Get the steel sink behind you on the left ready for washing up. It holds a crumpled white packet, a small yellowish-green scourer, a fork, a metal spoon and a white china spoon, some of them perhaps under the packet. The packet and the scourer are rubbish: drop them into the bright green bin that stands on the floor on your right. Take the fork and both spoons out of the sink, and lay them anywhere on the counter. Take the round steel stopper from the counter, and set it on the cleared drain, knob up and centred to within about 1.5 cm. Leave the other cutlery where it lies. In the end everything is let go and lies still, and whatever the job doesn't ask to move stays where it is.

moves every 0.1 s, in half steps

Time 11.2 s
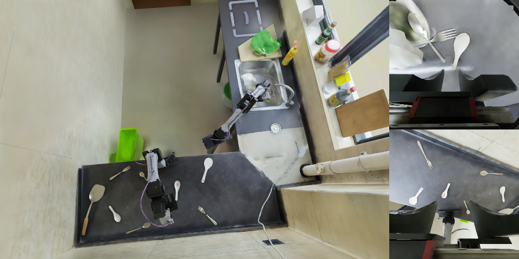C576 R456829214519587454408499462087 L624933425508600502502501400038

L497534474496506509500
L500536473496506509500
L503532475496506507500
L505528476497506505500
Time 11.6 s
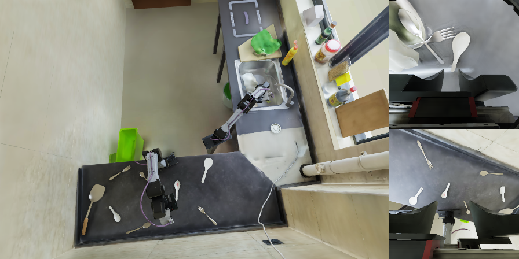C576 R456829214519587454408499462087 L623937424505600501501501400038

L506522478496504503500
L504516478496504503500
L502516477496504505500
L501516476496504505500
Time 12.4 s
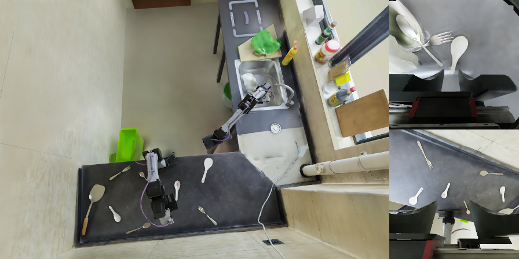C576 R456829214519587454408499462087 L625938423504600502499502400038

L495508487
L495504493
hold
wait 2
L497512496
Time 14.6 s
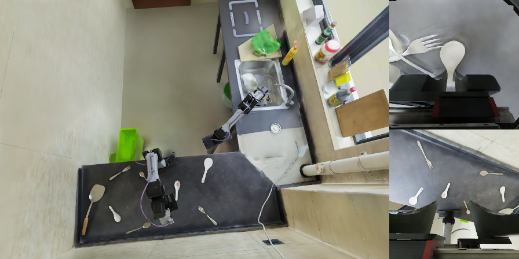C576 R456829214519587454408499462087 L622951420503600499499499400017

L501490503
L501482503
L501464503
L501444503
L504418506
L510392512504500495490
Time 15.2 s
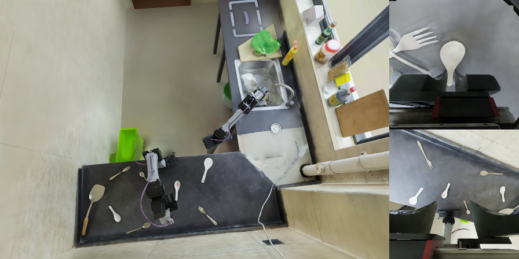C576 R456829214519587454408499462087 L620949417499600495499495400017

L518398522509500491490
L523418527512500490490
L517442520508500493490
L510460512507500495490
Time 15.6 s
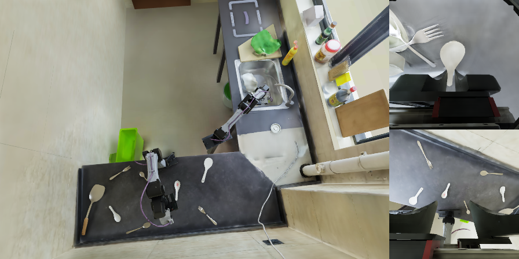C576 R456829214519587454408499462087 L621942419501600497499497400017

L511460514507500495490
L510460512504500495490
L513458515507500495490
L514466516507502495490
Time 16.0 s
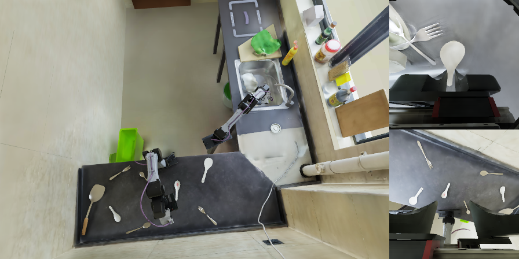C576 R456829214519587454408499462087 L622939419502600498499498400017

L510478512504500495490
L504494506
hold
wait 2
L502486505506500496490
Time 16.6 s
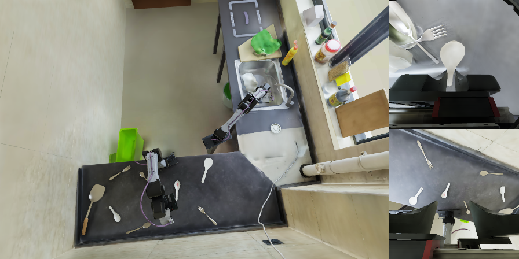C576 R456829214519587454408499462087 L623937420504600500499500400017

L505468509511500492490
L504454515520498485490
L503446517528498480490
L496450518532496480490
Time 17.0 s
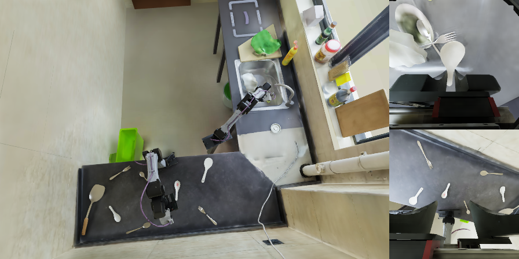C576 R456829214519587454408499462087 L626929424517598514500514401017

L489458514531496482490
L485468513531494482490
L483474512531494482490
L483472512532494484490
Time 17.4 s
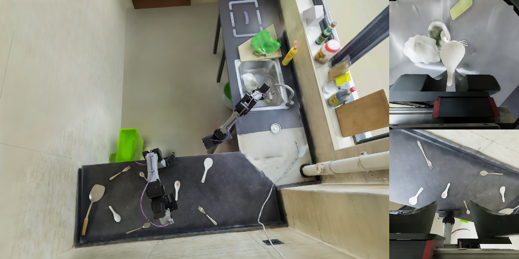C576 R456829214519587454408499462087 L629920429532588534505534406017

L482470509534494485490
L487450496536496491490
L490432480536498495490
L495414451523502511490
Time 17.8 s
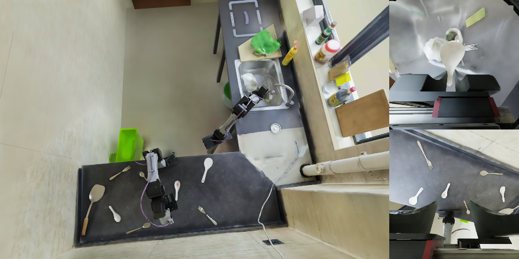C576 R456829214519587454408499462087 L628910429539577551511551415017

L503404426512504526490
L501410411500504536490
L505412420499500539490
L505412420496498536490
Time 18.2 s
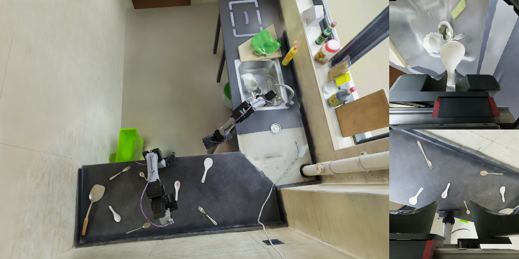C576 R456829214519587454408499462087 L627896412522587544493546412017

L505414416496494531490
L503432417495490520490
L505448427496486509490
L499462428493484505490
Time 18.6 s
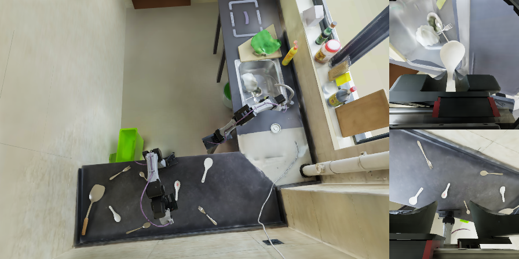C576 R456829214519587454408499462087 L627886397508593537487538408017

L500476453496486503490
L500484449495484496490
L493492437491482491490
L487496418485480490490
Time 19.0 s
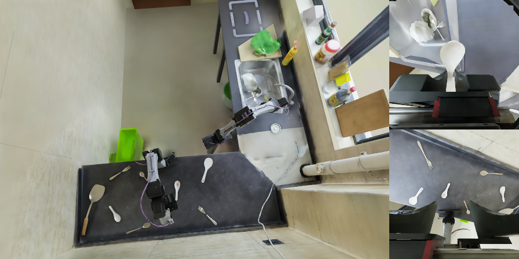C576 R456829214519587454408499462087 L627882388507594535493535407017

L487504431486484493490
L485520426482482496490
L478530418479482497490
L474532403475480497490
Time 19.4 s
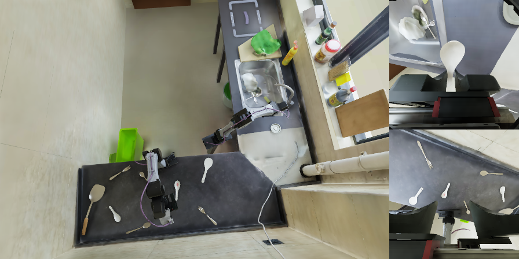C576 R456829214519587454408499462087 L625882378509596528501528404017

L481524424481484497490
L482524422480484499490
L479530416479484501490
L474534403476484504490
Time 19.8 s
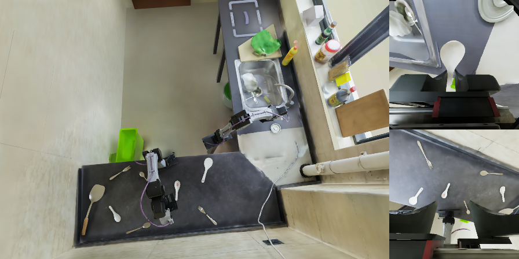C576 R456829214519587454408499462087 L623884366510597520508520402017

L479528425479486503490
L478532427480486504490
L474538421479486506490
L471544408479488507490
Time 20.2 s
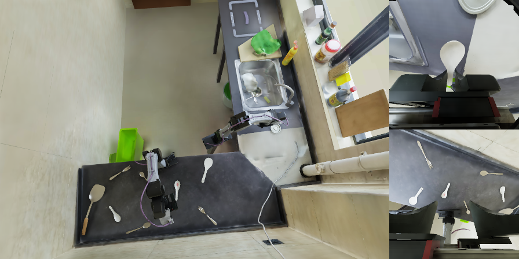C576 R456829214519587454408499462087 L621887355508599512512511401017

L473558413479488507490
L474570425480488508490
L476556448485488508490
L479554465489492508490
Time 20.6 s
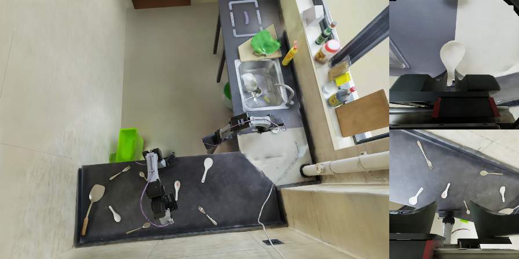C576 R456829214519587454408499462087 L619894345508600504516503401017

L485558477494494508490
L482556482496496509490
L478552485497498512490
L479548488497498512490
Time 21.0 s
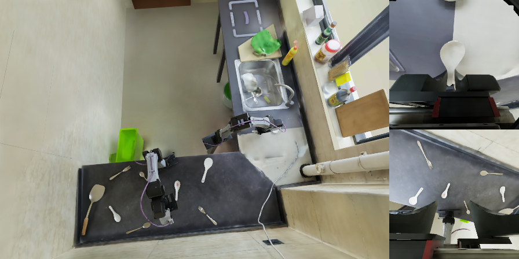C576 R456829214519587454408499462087 L620897344510599503518502402017

L479548488496498513490
L477544489496500513490
L477540489496500513490
L478536489497500512521
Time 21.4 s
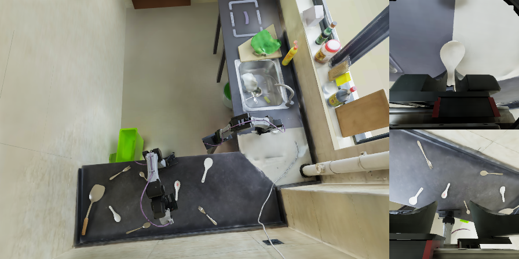C576 R456829214519587454408499462087 L620898344510599503518501402018

L480536490497500512521
L480534490498500513518
L478534489498500513500
L482528491497500510500
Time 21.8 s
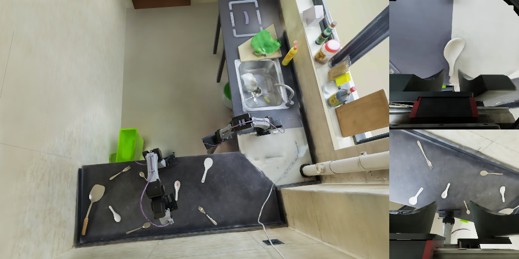C576 R456829214519587454408499462087 L618901343506600502518501402037

L489518495499498506500
L496508498
L498496499
L500488500
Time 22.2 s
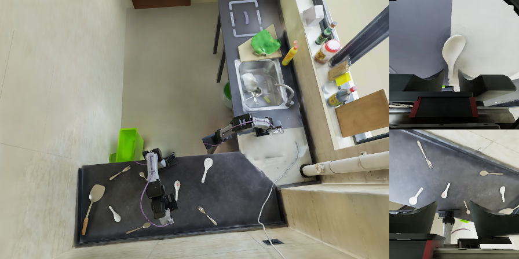C576 R456829214519587454408499462087 L617903343504600502519501402037

L500472500
L502458501
L513436502
L522418504501502489500
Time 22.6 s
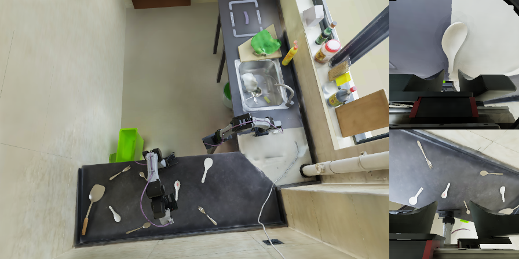C576 R456829214519587454408499462087 L614899342498600501519501402037

L527430504503500486500
L527446504502500483500
L521464503502502487500
L516470503501502489500
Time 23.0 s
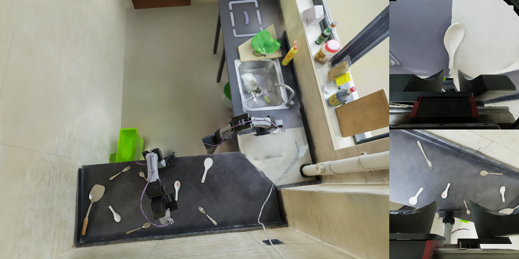C576 R456829214519587454408499462087 L615895342500600501519501402037

L516470503501500489500
L516470503501500489500
L514472503502502492500
L510482503501502494500
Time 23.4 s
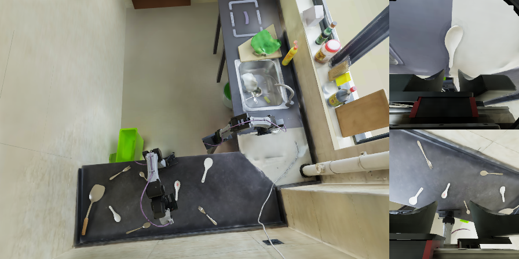C576 R456829214519587454408499462087 L617892343504600501519501402037

L504494502
hold
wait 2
L503480512501498498500
L506460525502496496500
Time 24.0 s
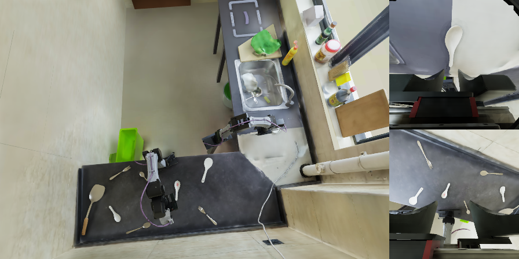C576 R456829214519587454408499462087 L617890343503600501518501402037

L514454549502492492500
L518458573503488486500
L514466585502486487500
L495476584503488488500
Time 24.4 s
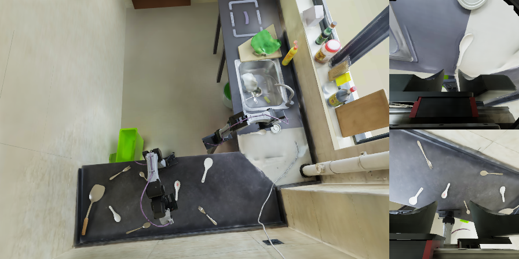C576 R456829214519587454408499462087 L619884354510599503525500403037

L482480582503488488500
L470484583504488487500
L474492558502492492500
L461500552503496495500
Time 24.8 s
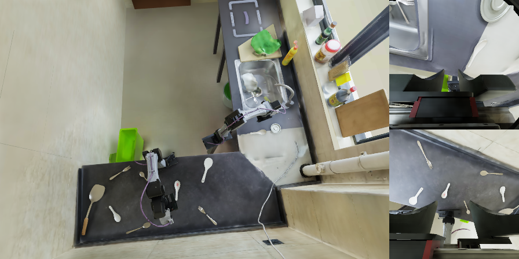C576 R456829214519587454408499462087 L617879366518598507532501405037

L450506551504498495500
L440502564506496492500
L451502550505498494500
L454502549507502495500
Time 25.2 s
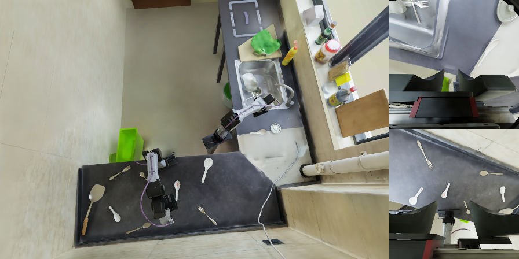C576 R456829214519587454408499462087 L610877376524596512536503407037

L452508552508506497500
L442506565511504496500
L455508547508504497500
L475528548504504500500
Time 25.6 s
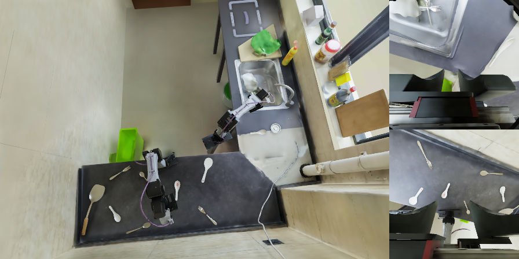C576 R456829214519587454408499462087 L603875386529594519536508407037

L492548552502504501500
L495566564499500502500
L490568544494500508500
L495574538491498509500
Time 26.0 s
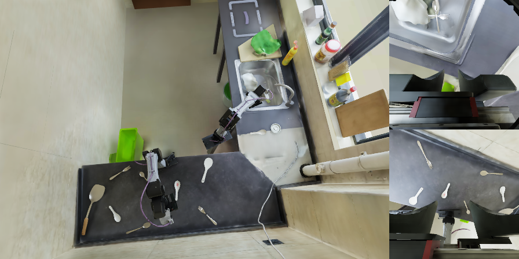C576 R456829214519587454408499462087 L604879396532592523536511407037

L507578541490498506500
L512586553491494505500
L507568541491494505500
L514558545493494501500
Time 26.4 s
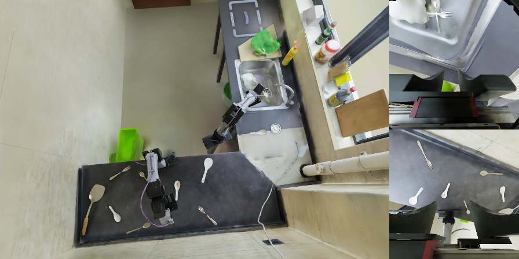C576 R456829214519587454408499462087 L606890402529593521538509408037

L525556554496494500500
L530570561494494499500
L517564542492494503500
L516564541492494503500
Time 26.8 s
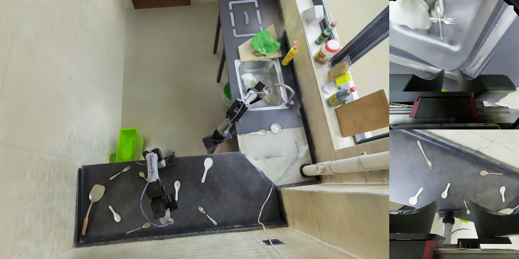C576 R456829214519587454408499462087 L611897410529593521539508408037

L523564549494492499500
L529574559494490499500
L516566541490492502500
L515568538490490502500
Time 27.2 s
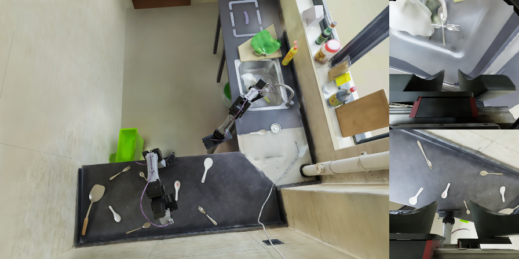C576 R456829214519587454408499462087 L616905417529593520541507409037

L522570546491490500500
L525580554491488500500
L512574539491490500500
L511576537491488500500
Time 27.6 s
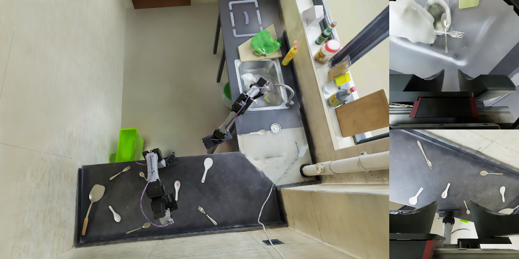C576 R456829214519587454408499462087 L620913425529594519543505410037

L517576544491488500500
L521586553491488500500
L508578533490490502500
L501578525489490504500
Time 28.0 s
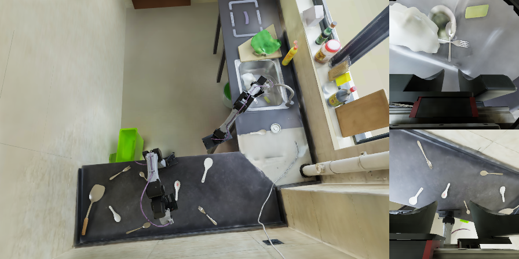C576 R456829214519587454408499462087 L625921432530593520546504411037

L502572523490490502500
L505572527491490500500
L497572519490490502500
L492564512489492504500
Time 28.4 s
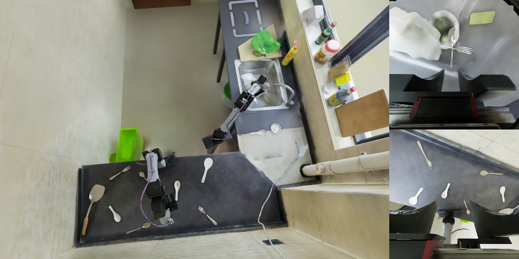C576 R456829214519587454408499462087 L627927437530593520547503412037

L490558506492492503500
L491556505492492503500
L489556504492492503500
L489556504492494503500
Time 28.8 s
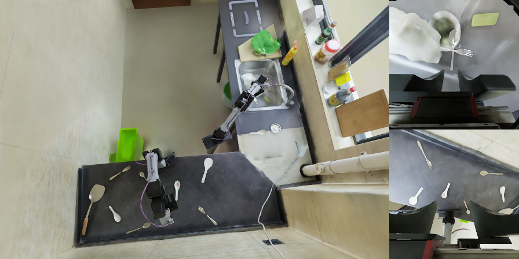C576 R456829214519587454408499462087 L628930438530593519548503412037

L486556502492494503500
L486556502492494503500
L486556502492494503500
L487550500492494503500
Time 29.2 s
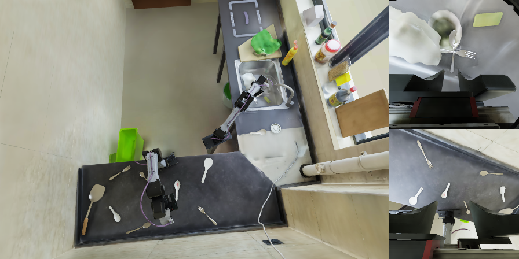C576 R456829214519587454408499462087 L629933439529594519548503412037

L485544499493494501500
L486540497493494501500
L486538497493494501500
L484538497492494503500
L484538497492494503500
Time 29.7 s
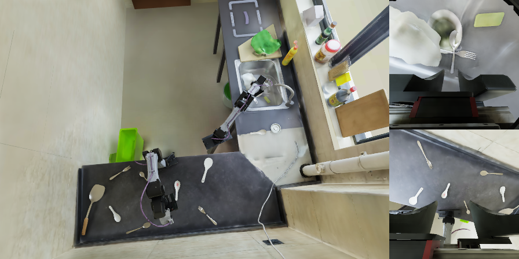C576 R456829214519587454408499462087 L628935439529594519549502413037

L487534496494494504500
L491522496496496503500
L499508497
hold
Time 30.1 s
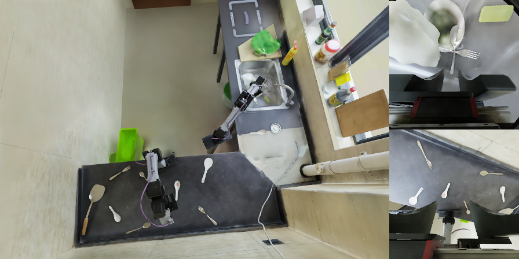C576 R456829214519587454408499462087 L626938439528595517551500414037

hold
L501518498
L500538496
L497554488
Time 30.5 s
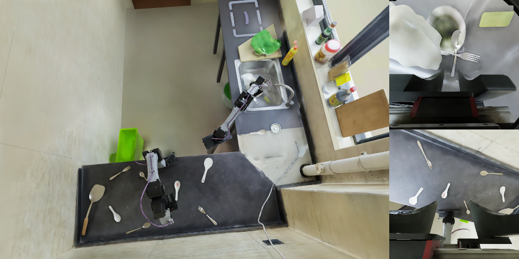C576 R456829214519587454408499462087 L628940440530593520551502414037

L491564478496500505500
L488558474493500505500
L487546476493502505500
L490534480496502505500
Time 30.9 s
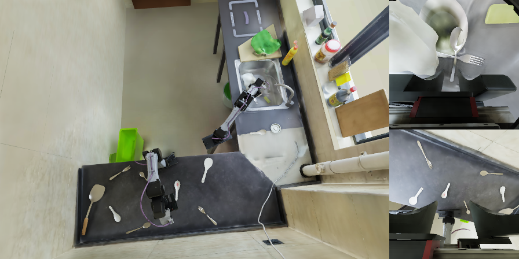C576 R456829214519587454408499462087 L627946440530594519551501414037

L494530484
L494526481496502505500
L492524480495502506500
L493518483496502505462
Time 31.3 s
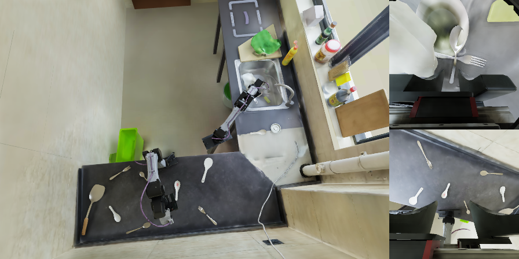C576 R456829214519587454408499462087 L627948439529594519551501414027

L494512486496502503462
L495510488496502503483
L495510487496502503493
L495510488496502503493
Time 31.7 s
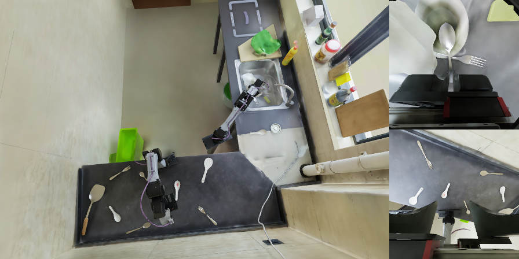C576 R456829214519587454408499462087 L627948439529594518551501414007

L495508488496502503493
L494500490
L495490493
L495472493
L495452493
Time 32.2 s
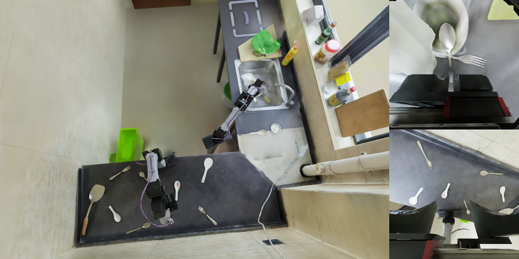C576 R456829214519587454408499462087 L626948438528594517551500414007

L497426496
L503400504
L514404516509500495493
L523414527513500491493
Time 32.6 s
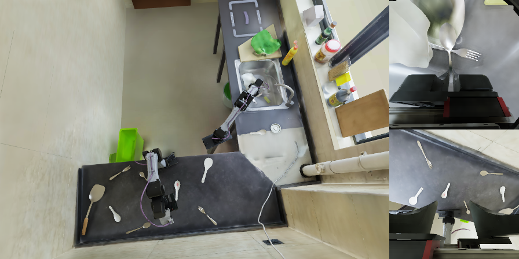C576 R456829214519587454408499462087 L624944435525596512551498414007

L520430528513500491493
L515442523511500492493
L515446520510500494493
L516444521510500494493
